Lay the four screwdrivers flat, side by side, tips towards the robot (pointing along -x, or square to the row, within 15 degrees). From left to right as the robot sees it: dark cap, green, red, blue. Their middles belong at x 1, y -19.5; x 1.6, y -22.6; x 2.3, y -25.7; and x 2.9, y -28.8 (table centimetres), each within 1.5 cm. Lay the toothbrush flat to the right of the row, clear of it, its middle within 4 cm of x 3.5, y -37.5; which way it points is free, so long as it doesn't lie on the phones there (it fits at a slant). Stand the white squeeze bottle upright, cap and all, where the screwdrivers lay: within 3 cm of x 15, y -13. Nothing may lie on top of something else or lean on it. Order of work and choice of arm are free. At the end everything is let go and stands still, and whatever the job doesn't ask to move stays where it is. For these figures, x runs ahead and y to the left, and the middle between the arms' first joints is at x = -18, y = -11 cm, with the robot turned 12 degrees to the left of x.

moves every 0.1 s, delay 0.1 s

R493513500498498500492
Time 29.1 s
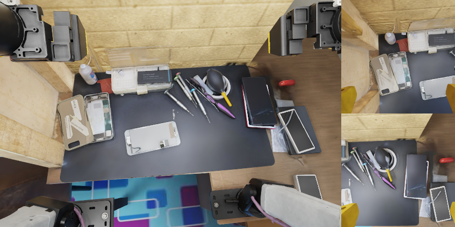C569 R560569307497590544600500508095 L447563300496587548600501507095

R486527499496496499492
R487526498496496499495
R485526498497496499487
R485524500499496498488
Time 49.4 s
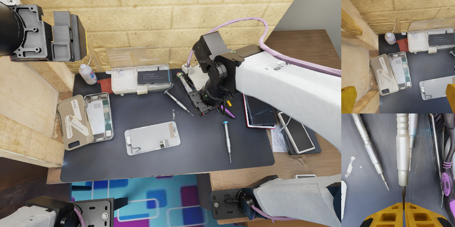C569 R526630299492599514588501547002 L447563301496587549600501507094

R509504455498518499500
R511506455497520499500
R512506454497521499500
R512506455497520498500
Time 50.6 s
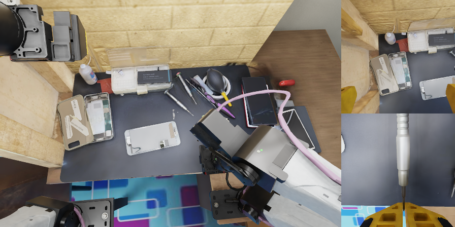C569 R530632263497599515600503505002 L447563301496587549600501507094

R508522494500505496500
R505520497501503497500
R504517500501502498500
R503516501501502498500
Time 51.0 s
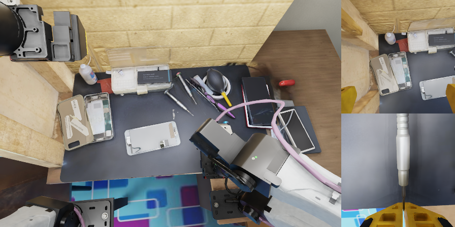C569 R531637261498599514600502502002 L447563301496587549600501507094

R503516502
R504516501
R504513501
R504510503501502498515
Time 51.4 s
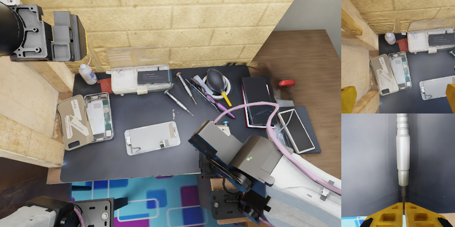C569 R531640261498599514600502502002 L447563301496587549600501507094

R504508504501502498515
R505507503501501498511
R506507501500501497500
R507507500500501497500
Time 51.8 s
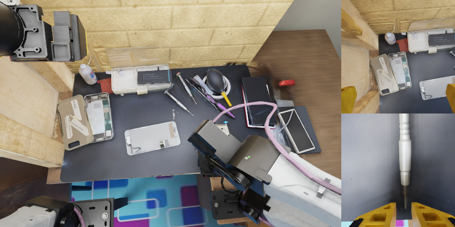C569 R530640262497599515600503501016 L447563301496587549600501507094

R507507499499501496500
R507507499499501497500
R506506499499500497500
R505504499
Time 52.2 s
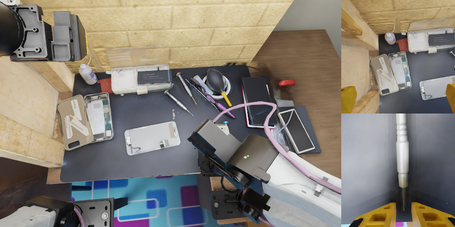C569 R531641262499599514600501500016 L447563301496587549600501507094

R502502500
hold
hold
R501484501
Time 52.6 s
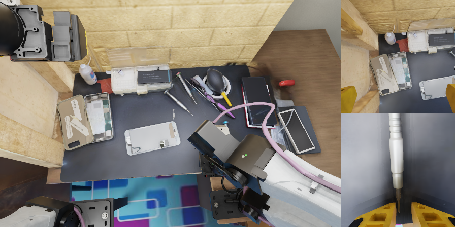C569 R532642262500599513600500501016 L447563301496587549600501507094

R500468501
R495456518502496500500
R490452534502492501500
R491469541501489499508
